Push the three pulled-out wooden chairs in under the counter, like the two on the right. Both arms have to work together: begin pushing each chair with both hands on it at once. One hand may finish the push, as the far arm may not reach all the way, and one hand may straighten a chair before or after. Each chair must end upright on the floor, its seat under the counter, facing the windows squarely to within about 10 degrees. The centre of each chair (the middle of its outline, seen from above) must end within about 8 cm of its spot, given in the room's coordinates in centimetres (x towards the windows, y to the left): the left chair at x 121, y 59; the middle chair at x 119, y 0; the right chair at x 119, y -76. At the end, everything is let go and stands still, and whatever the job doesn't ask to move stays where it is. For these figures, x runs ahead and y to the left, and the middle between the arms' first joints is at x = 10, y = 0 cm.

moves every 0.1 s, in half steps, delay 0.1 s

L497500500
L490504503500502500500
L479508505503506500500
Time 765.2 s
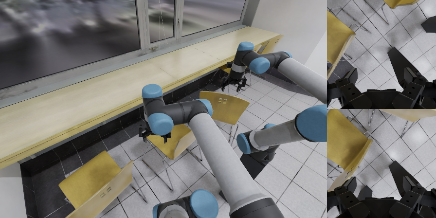C543 R609656462500600503600501493085 L491662368501600496600499495085

L465514507504510498500
L449518510507514497500
L433526508507518497500
L415532508507522497500
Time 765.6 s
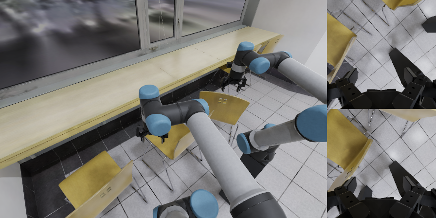C543 R609656462500600503600501493085 L487663369501600498600498491085

L399538504508526499500
L384546497511528498500
L368550489513532499500
L356556478513534502500
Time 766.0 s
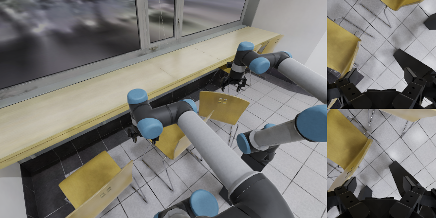C543 R609656462500600503600501493085 L476667370502600501598498481085

L344560464514536505500
L337566449514538508500
L331570433513538509500
L330574414513540512500
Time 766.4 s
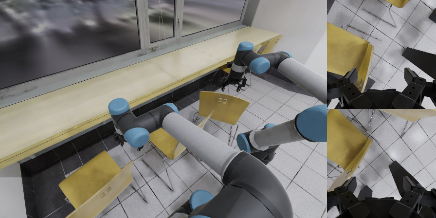C543 R609656462500600503600501493085 L457673366501600507594502466085

L330578397512540514500
L333580382511540515500
L341582368510540517500
L352584356507538517500
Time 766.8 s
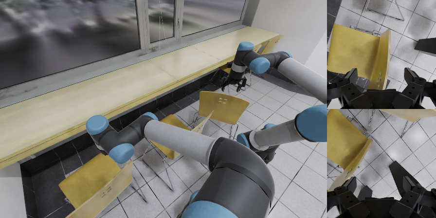C543 R609656462500600503600501493085 L437681356496599513587510451085

L365582349506536519500
L379580343504534518500
L393578344502532518500
L409574348500530517500
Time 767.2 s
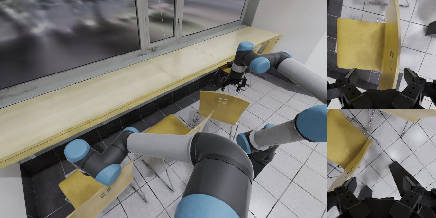C543 R609656462500600503600501493085 L419690339491598517577518439085

L424568356498528516500
L439560370499524514500
L451552386498520513500
L465542408499516509500
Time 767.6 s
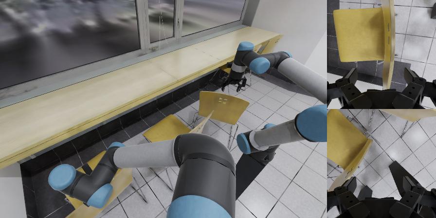C543 R609656462500600503600501493085 L409698322485597518568523431085

L478532432498510506500
L490524456499506504500
L496516475
L499512487
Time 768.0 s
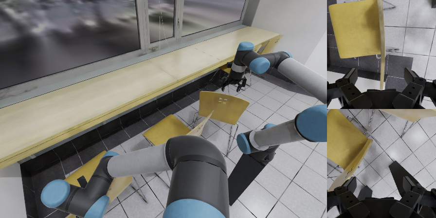C543 R609656462500600503600501493085 L405701313483597519563526427085

L503510492
L504510495
L504508498
L504506498
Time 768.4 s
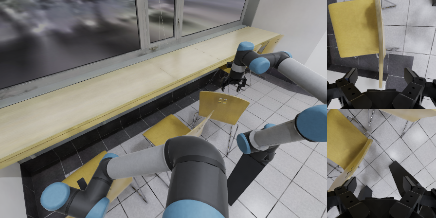C543 R609656462500600503600501493085 L404702311482597519563526427085

L503504500
hold
hold
R498500503
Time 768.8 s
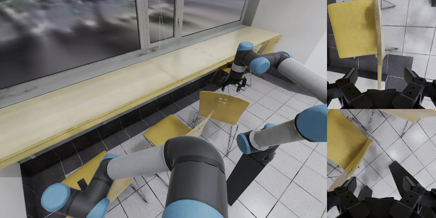C543 R609656462500600503600501493085 L405703311482597519563526427085

R487502511503496500500
R472502522507490500500
R450504538512482501500
R427504553516476502500
R400508564520468502500
R371510572524462505500
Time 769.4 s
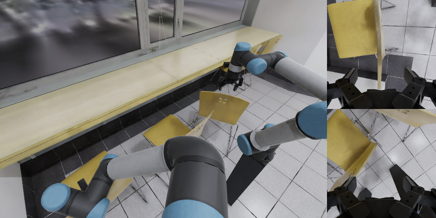C543 R606656465499600506600501497085 L405703311482597519563526427085

R341514573530456507500
R310518568533450509500
R280524559536444511500
R252530540538440512500
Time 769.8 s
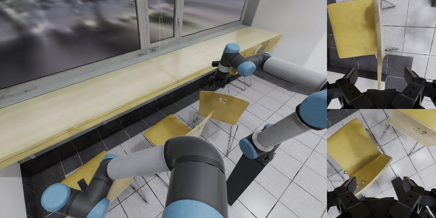C543 R590658474496599516599502514085 L405703311483597519563526427085

R300524524530454509500
R281530503531452512500
R263536477533448516500
R228544447535442520500
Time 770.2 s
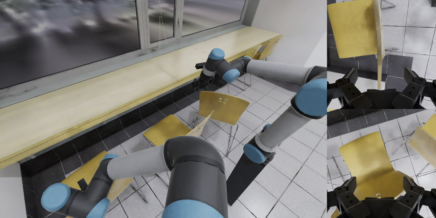C543 R560662478485595529593503538085 L405703311483597519563526427085

R278536449528452515500
R263544418530448519500
R253552384531446522500
R303542400524456518500
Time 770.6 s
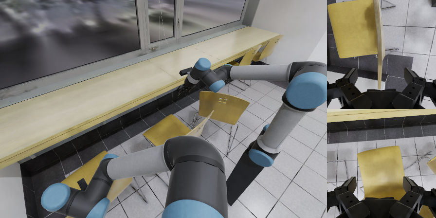C543 R535666474473590535583504555085 L405703311482597519563526427085

R287550364526452522500
R281558328527448524500
R327548353522460521500
R320556316521454525500
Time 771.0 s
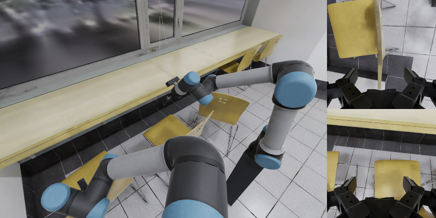C543 R505673457456581538568503573085 L405703311482597519563526427085

R323564281522452528500
R362552319516460522500
R365560284518458526500
R376566258517456527500
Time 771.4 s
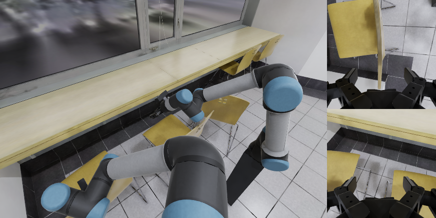C543 R485680435441573535553502585085 L405703311482597519563526427085

R407552305514464522500
R415558279514462525500
R430562262513460527500
R450550309509468521500
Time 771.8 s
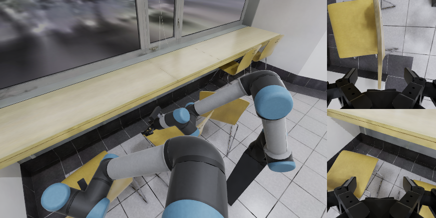C543 R472687409429564529539501592085 L405703311482597519563526427085

R459554293508468523500
R473556291508468523500
R483558283508468523500
R494558289508468523500
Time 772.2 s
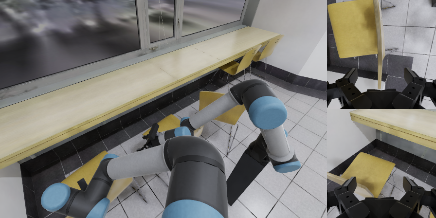C543 R467693384420556520525501597085 L405703311482597519563526427085

R504552310506472522500
R509542344504476518500
R509532385503482512500
R507520426501488508500
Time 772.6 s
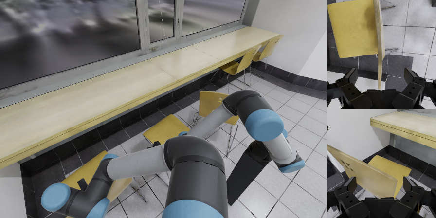C543 R466699361413548512513500599085 L405703311482597519563526427085

R504512456501494506500
R502508477
R501504488
R500504493
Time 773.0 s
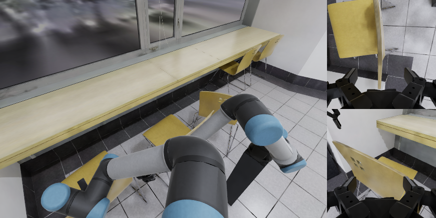C543 R467701354411545509510500600085 L405703311482597519563526427085

R499502494
hold
hold
hold
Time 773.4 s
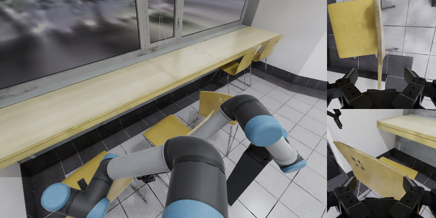C543 R467701354411545509510500600085 L405703311482597519563526427085

hold
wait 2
R494510505500500497460 L499506502500500500465
R489520509500500497460 L496514505500500500465
R483530510500498497460 L495522506498500499465
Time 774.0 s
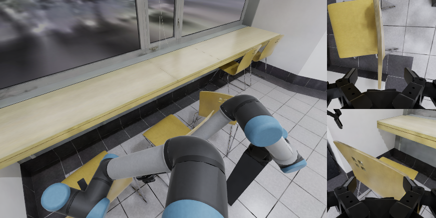C543 R467702353411545509510500600085 L405703311482597519563526427085

R478536514 L495530506
R477540515500498500460 L495534506500500497480
R476540517500498500464 L497536508500500497495
R476540517500500500475 L497538508
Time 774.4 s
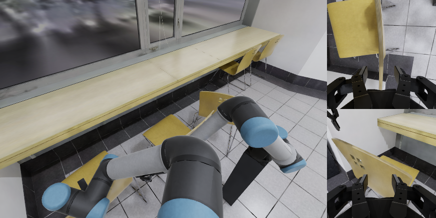C543 R465706354412546508509500600045 L404705312482597519563526427050

R476540517500500500475 L497538508
R473542517500500500486 L496540509
R473542517 L496540509
R473542517 L496540509
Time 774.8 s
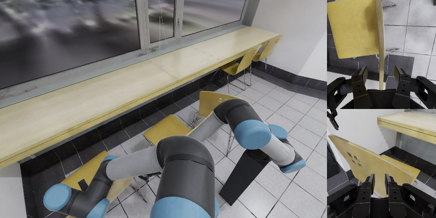C543 R462710355412546508509500600020 L403708313482597519563526427050

R474540518 L499540509
R474540518 L499540509
R474540518501498498500 L499540509
R476542517 L497540508
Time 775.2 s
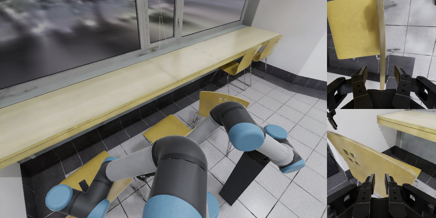C543 R459715357411546507508500600020 L402712314482597519563526427050

R476542517 L497540508
R474542516 L497540508
R474540518 L497540508
R474530518 L498532506500500497486
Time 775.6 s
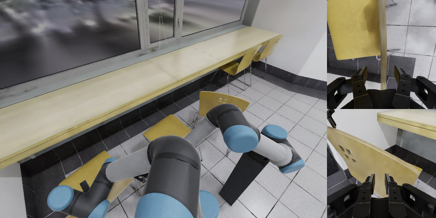C543 R456720358412547507508500600020 L401716315482597519563526427050

R478520521 L502524504500500497486
R480512520 L503516502500500497476
R480506520 L504512501498500499476
R483504520 L504510501498500499483
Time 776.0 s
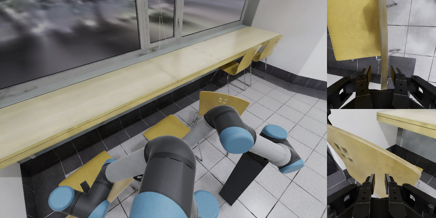C543 R453723360412546507508500600020 L401718315483597519563526427037

R483504520 L503508500500500500484
R484502518 L503508500500500500493
R484502518 L503506500501500498494
R488502516 L500504503
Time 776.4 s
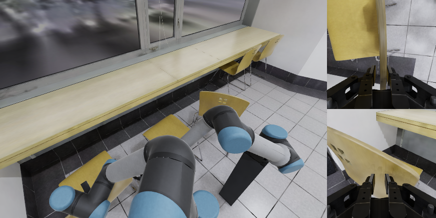C543 R451723362412546507507500600020 L401719315483597518563525427021

R489502515 L496502505
R491502516 L493498507
R491502516 L490496510
R490502517 L486494512
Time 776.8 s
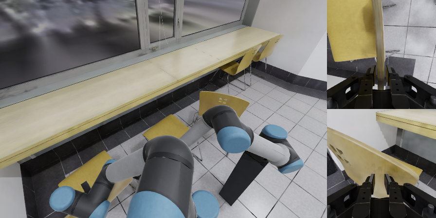C543 R450723363412546507507500600020 L401720316483597519563525427020

R487502518 L484494516
R485500521 L480494518
R482500522 L476492522
R478500526 L471492526
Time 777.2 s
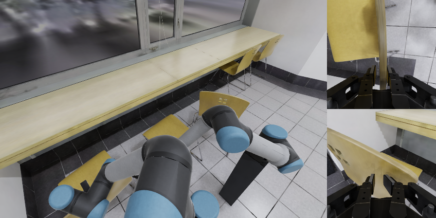C543 R449724364412546507507500600020 L400720317484597519564525427020

R476500530 L469492529499502502500
R474500533 L467492533
R471502536 L464492536
R469502539 L462492539
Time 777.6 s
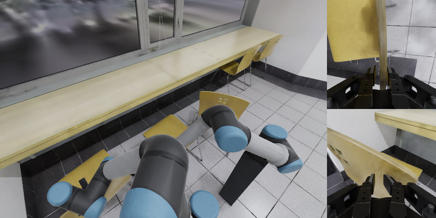C543 R446724366412546507507500600020 L397720320484597518563524426020

R468502541 L461492541
R468502541 L461492541
R468502541500502500500 L461492541500502503500
R468502541 L461492541
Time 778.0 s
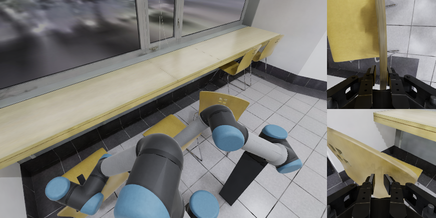C543 R443724370412546507507500600020 L393720324484597518563524426020

R468502541 L461490541
R470502542 L461490541
R470502542 L462490542
R470502542501502498500 L461490544502502501500
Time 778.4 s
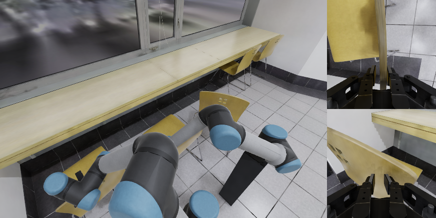C543 R439724374412546507508500600020 L389720328484597518563524426020

R471502543 L461490544
R470502545 L461490544
R470502545 L461490544500504503500
R468502544500502500500 L463492545
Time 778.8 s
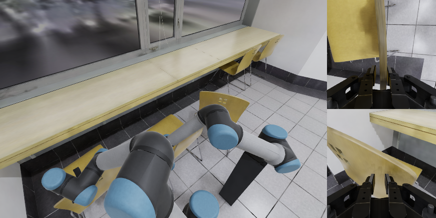C543 R435724378412546508508500600020 L385720333484597518562524425020

R470502542 L464492543
R471502543 L464490543
R471502543 L464490543
R473502545501502498500 L464490546
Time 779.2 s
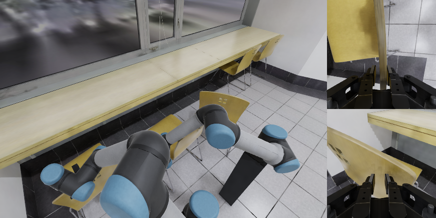C543 R432724382412546508509500600020 L382720337483597518561524425020

R473502545 L464490546
R473502545 L464490546
R473502545 L464490546
R473502545500502500500 L464490546502502501500
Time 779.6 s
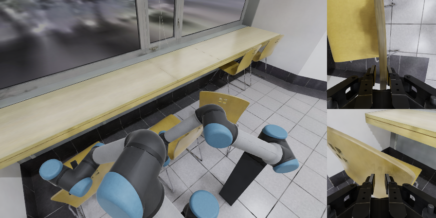C543 R429724386412546509509500600020 L379720341483597518561524425020

R471502543 L464490546
R473502545 L464490546
R473502545 L466490547500504503500
R473504545500502500500 L466490547
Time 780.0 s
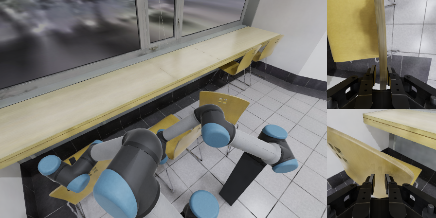C543 R425724391412546509510500599020 L374720346484597518561524424020

R474504546 L466490547
R474504546 L466490547
R474502546 L466490547
R474502546501502498500 L466490547
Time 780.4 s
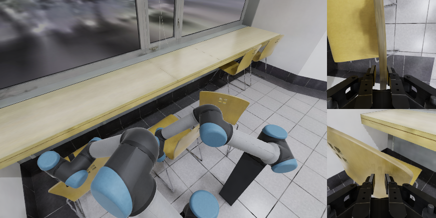C543 R422724396412546509511500599020 L371720351483597518560524424020

R476502544 L467490545
R476502544 L469490547
R474502546 L468490548502502501500
R474502546 L468490548
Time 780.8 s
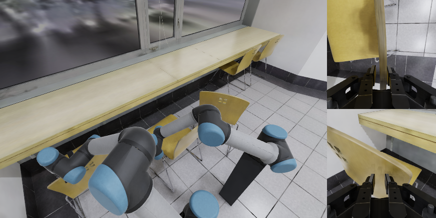C543 R419724400412546510511500599020 L368720356483597518560524424020

R474504546498502499500 L469490549
R476504547 L469488549
R476504547 L469488549500504503500
R476504547 L468488551
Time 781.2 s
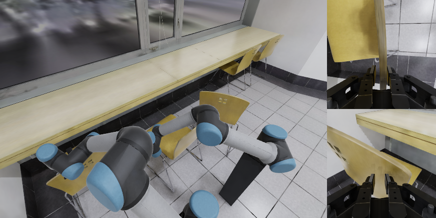C543 R416724404412547510511500599020 L365720360483597518559524423020

R476502547 L469490549
R476502547 L469490549
R476502547501502498500 L469490549
R478504548 L469490549
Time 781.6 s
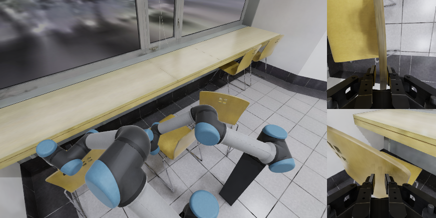C543 R413724410412547510512500599020 L361720366483597518558524422020

R478504548 L471488551
R478504548 L471488551
R478504548 L471488551
R478502548 L471488551
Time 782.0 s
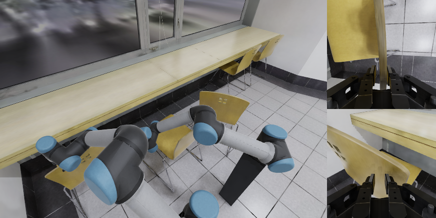C543 R410724414412547511512500599020 L358720371483597518558524422020

R479502546 L471488551502502501500
R478502548 L471488551
R479504549 L471488551
R479504549 L473488552
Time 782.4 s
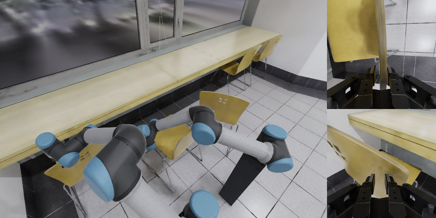C543 R407724419412547511512500599020 L355720376483597518558524422020

R479504549500502500500 L473488552500502503500
R479504549 L473488552
R479504549 L474488553
R479504549 L474488553
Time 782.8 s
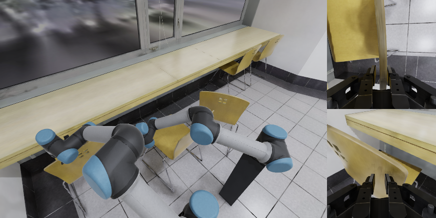C543 R405724423412547511513500599020 L352720380483597517558524422020

R481504548 L475490551502504501500
R481504550 L475490551
R481502550 L475490551
R483502552 L477488552
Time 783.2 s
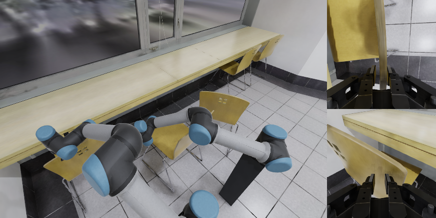C543 R402725429412547512513500599020 L349720386483597517557524421020

R483502552 L476488554
R481504553500502497500 L477488555
R481504553 L477488555
R481504553 L477488555
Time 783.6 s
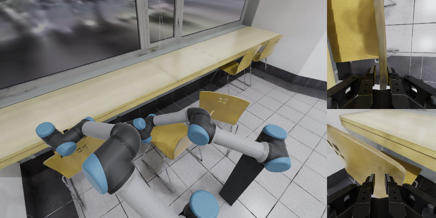C543 R400725434413547512513500599020 L347720392483597517556524421020

R483504552 L479488554
R485504551 L480488552
R487504552 L483488552
R494500543 L483488552
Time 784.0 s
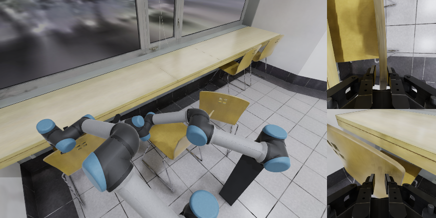C543 R397725440413548512514500599020 L344720397483597518556524421020

R501496533 L480488552500502503500
R508492523 L477488552
R512490518 L476488554
R514486515 L476488554500504503500
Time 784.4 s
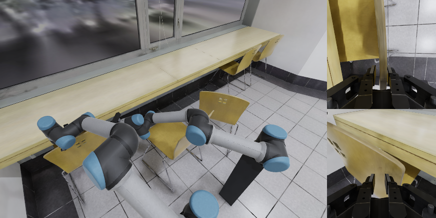C543 R397725443413548512514500599020 L342720402483597517556524421020

R515480513 L474488553
R518478513 L474488553
R516478512 L477488550503504502500
R518474513502500501540 L478488548
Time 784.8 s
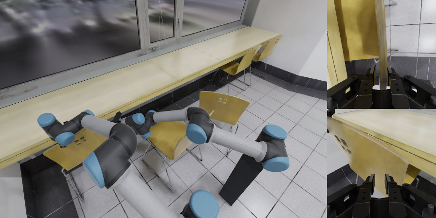C543 R398724444413548512514500599020 L340720407483597517555524420020

R519472514502500501540 L479488546503504502500
R521470512502500501540 L481488543
R521470512502500501540 L482488542502504501500
R521470512502500501527 L485488538
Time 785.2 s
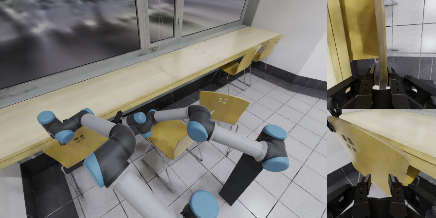C543 R401722444413548512514500599041 L337720412483597518554524420020

R518472513500500500512 L486488537
R516474512 L488488531
R515476513 L489488529502504501500
R513478512 L490488527
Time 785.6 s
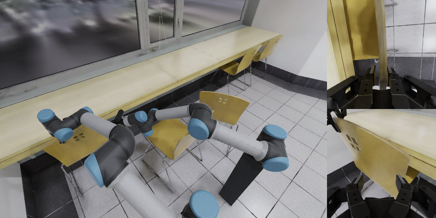C543 R403720445413548512514500599060 L335719415483597518554524419020

R513478512 L491488526
R512480511 L491488526
R512480511 L492488524
R510480510 L494488523
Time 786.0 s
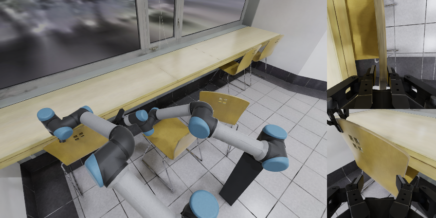C543 R404719445413549512514500599060 L334719417483597518553524419020

R510482510 L495490521
R509482509 L495490521
R509482509 L494490518
R509484509 L494490518502502501500
